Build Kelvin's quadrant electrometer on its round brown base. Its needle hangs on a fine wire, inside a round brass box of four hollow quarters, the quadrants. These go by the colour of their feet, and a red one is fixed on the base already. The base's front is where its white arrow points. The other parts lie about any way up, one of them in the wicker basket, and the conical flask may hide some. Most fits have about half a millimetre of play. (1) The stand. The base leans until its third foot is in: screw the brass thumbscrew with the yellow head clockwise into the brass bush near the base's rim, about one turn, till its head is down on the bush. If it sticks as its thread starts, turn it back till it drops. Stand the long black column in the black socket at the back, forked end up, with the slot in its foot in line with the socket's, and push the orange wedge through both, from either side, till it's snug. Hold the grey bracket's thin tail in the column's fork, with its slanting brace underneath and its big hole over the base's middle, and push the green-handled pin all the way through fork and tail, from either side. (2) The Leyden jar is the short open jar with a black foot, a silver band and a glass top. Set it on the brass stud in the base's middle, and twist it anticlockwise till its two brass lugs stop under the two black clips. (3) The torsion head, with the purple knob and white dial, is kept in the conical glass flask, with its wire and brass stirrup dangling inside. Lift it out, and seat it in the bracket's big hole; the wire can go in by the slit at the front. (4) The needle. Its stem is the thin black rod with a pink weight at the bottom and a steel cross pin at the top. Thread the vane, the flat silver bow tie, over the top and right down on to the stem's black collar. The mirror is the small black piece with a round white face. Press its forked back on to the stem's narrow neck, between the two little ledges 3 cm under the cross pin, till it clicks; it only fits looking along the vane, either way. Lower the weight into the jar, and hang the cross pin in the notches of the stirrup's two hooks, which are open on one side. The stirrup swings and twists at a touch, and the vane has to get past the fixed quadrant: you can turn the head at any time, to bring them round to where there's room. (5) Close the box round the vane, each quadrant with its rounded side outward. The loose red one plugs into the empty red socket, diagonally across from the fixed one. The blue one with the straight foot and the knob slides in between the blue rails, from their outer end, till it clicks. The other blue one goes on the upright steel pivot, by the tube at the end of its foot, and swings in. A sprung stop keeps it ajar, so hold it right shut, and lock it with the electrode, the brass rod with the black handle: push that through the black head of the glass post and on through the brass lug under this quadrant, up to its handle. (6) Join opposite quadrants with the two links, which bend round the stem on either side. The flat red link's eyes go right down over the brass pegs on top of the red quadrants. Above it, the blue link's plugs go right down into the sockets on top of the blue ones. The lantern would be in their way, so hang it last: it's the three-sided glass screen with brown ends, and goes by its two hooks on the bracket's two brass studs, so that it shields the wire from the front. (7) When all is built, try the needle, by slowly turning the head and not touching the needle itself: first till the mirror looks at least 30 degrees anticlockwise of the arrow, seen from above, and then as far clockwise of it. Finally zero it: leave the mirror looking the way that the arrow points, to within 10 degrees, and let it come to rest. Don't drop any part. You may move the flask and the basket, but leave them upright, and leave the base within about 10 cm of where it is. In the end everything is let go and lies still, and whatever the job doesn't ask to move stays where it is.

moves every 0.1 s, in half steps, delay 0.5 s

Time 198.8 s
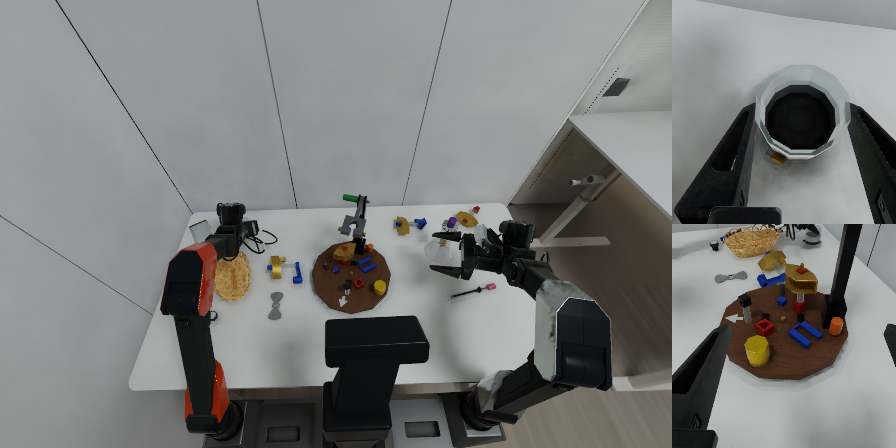C552 R555654347404511527527498596091 L413697402483562576598501521050

L502496498
L500494500
L500496500
hold
hold
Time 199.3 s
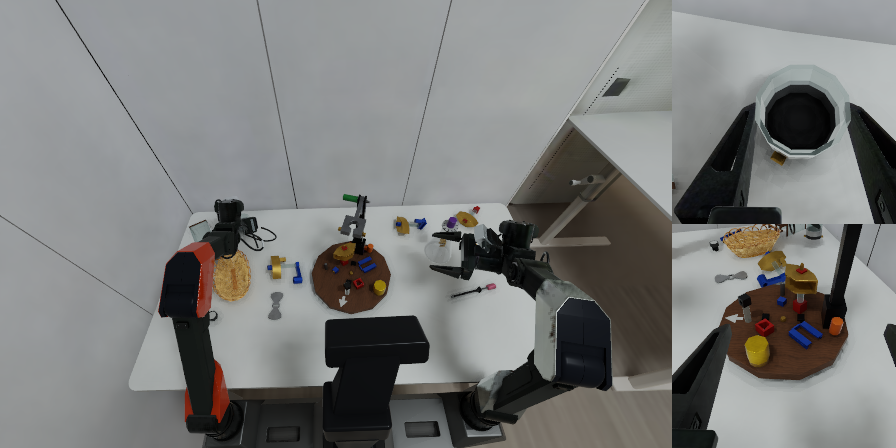C552 R555654347404511527527498596091 L413694403484561577598500520050

hold
L521490479500504500490
L542482460500506500490
L555478453502508500490
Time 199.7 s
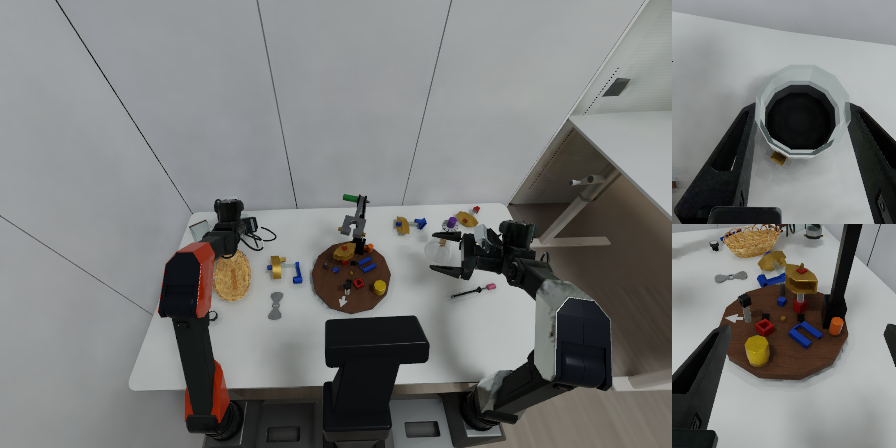C552 R555654347404511527527498596091 L413693402484561577598500520050

L557478455502510500490
L555482451500510500490
L553482453500510500490
L553482453500510500490
L555482451500508500490
L555482451500508502490
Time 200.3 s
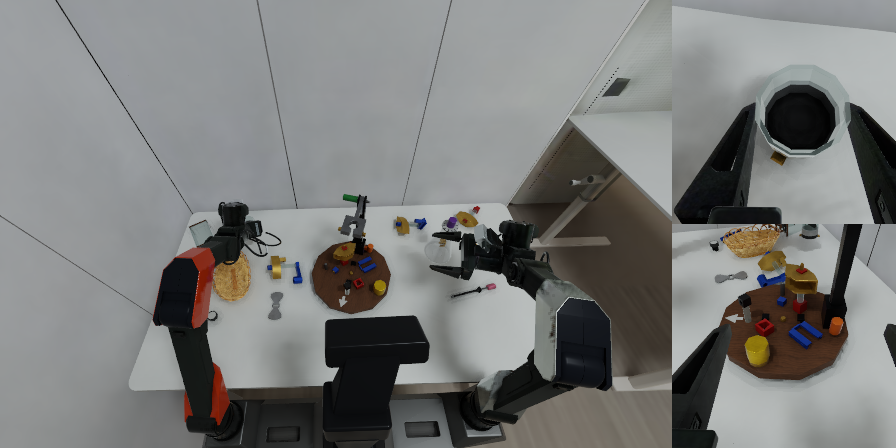C552 R555654347404511527527498596091 L420690396487561578599500516050

L555484451500510502490
L555484449500510500490
L553484451498510500490
L555484451498510500490
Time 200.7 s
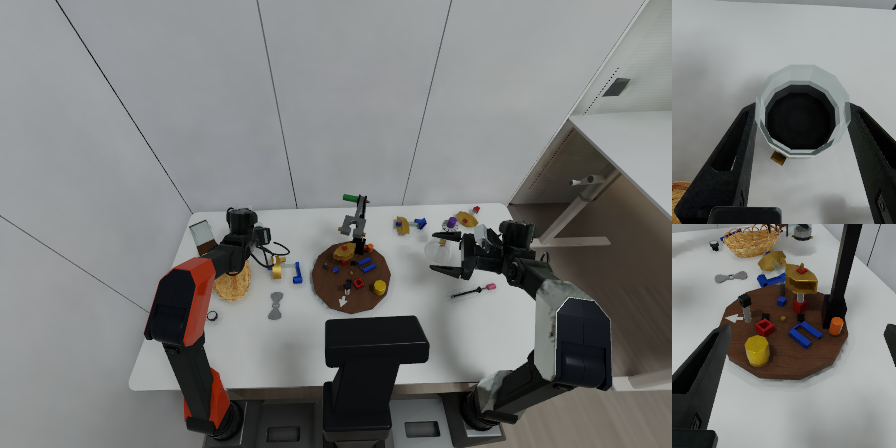C552 R555654347404511527527498596091 L430686387492561579599500510050

L555482451500510500490
L555484451500512500490
L555482451500510500490
L555484449500510502490
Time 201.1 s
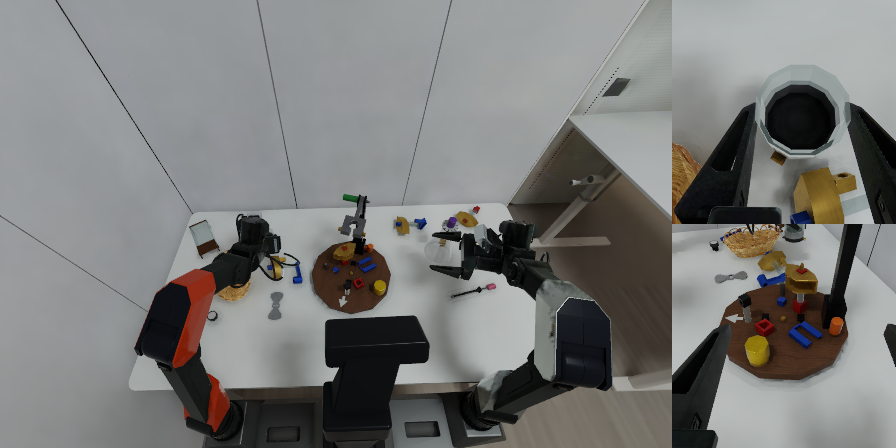C552 R555654347404511527527498596091 L441682378497561579600500504050

L555484451500512502490
L557486453500510500490
L559488455500510500490
L560490457500512500490
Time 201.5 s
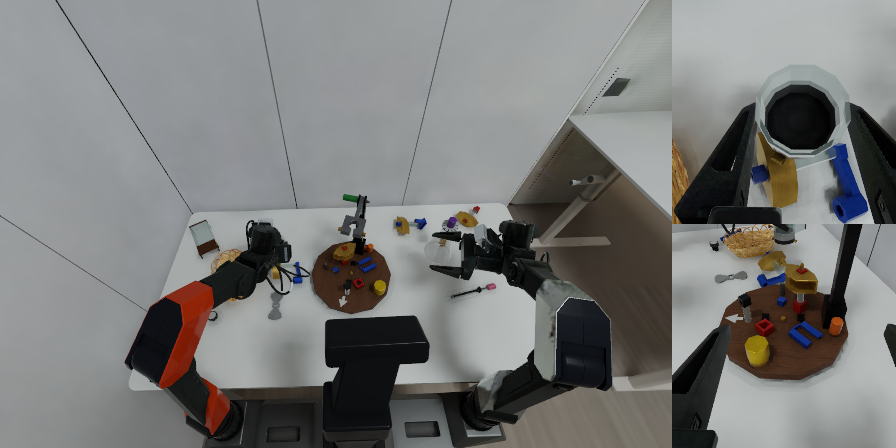C552 R555654347404511527527498596091 L451678368502561580600500498050

L566496466500512500490
L570504470500510500490
L572512474498510502490
L571526482498510504490
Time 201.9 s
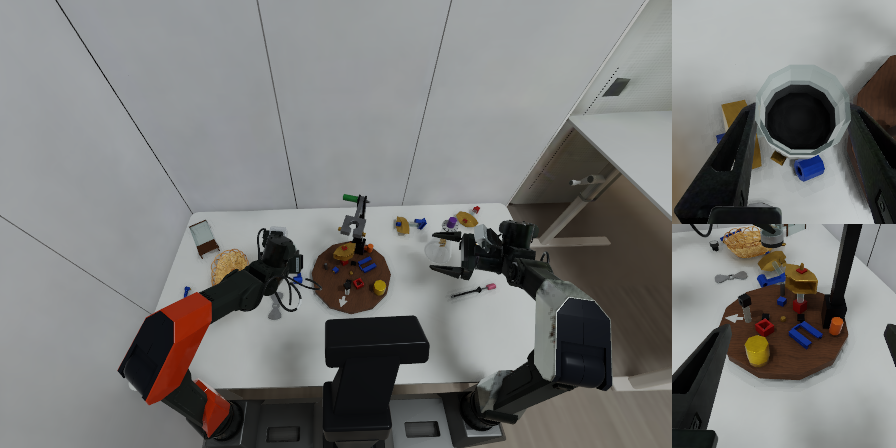C552 R555654347404511527527498596091 L462675359506561579600501492050

L573530492500510502490
L572534496500510500490
L568534498500508500490
L562530499500506500490
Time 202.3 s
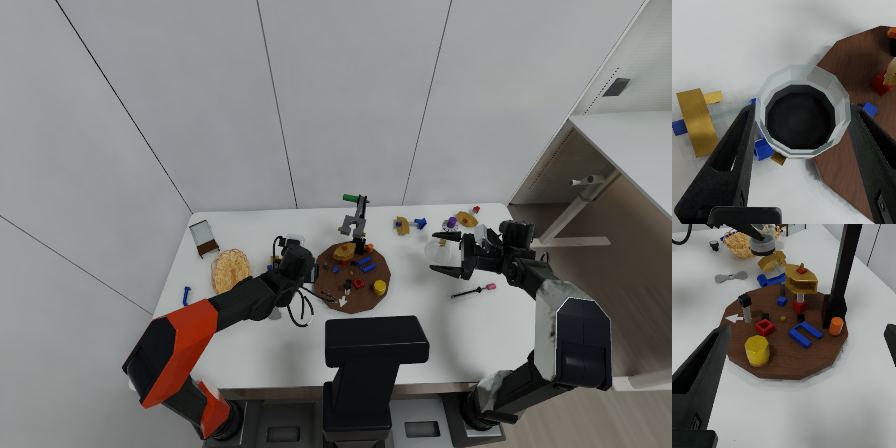C552 R555654347404511527527498596091 L474674352512560579599500485050

L554528501500506500490
L544522500
L528516502
L520518501500502502490
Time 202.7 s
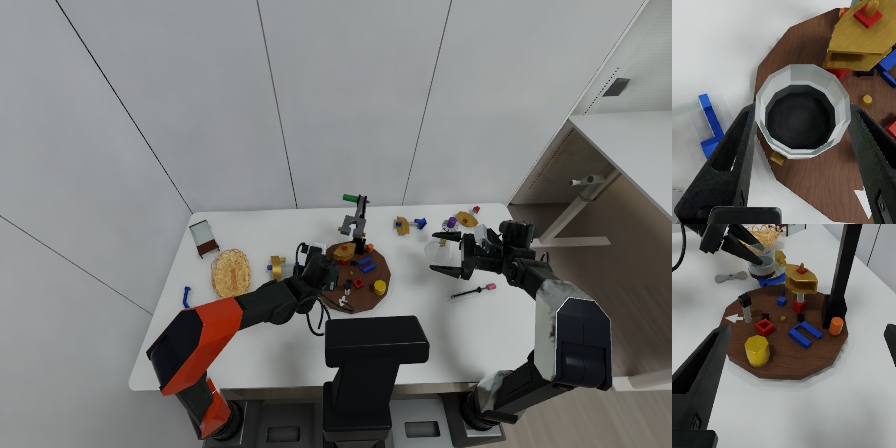C552 R555654347404511527527498596091 L487679350516561578598501479050

L516520501
L514522501
L512522501
L510520501500502500490
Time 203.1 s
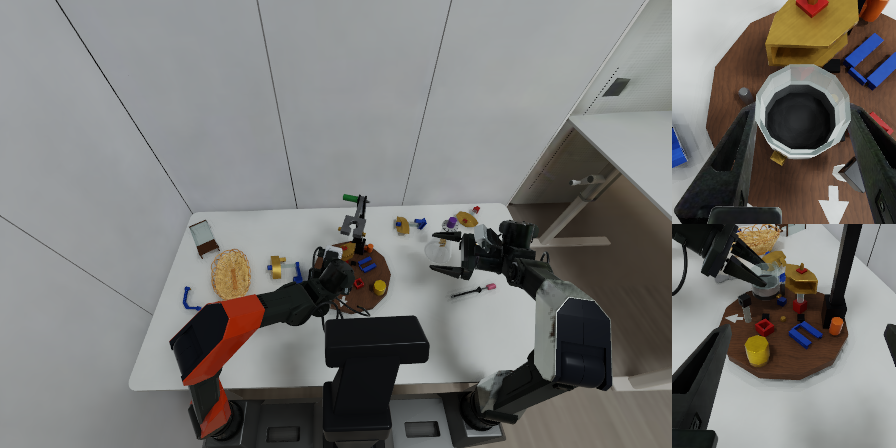C552 R555654347404511527527498596091 L496683350519561577597501476050

L508522498
L508522498
L508520496
L506514498
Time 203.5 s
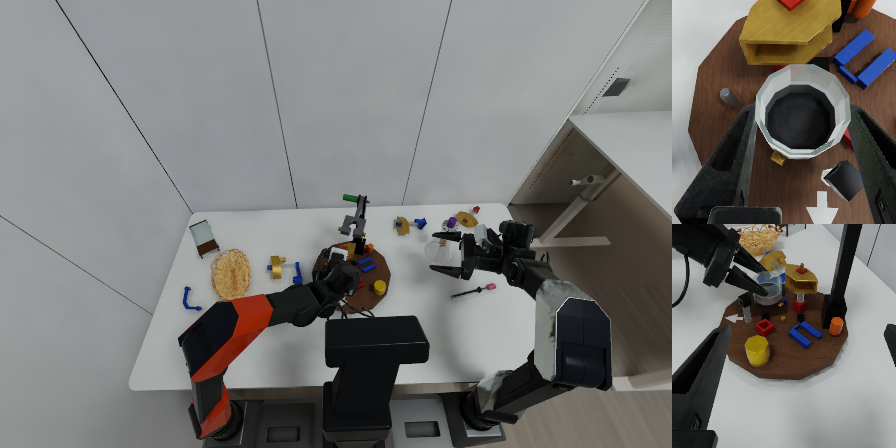C552 R555654347404511527527498596091 L499686351519561577597501475050

L504508498
L502506500
L502508500
L502506500
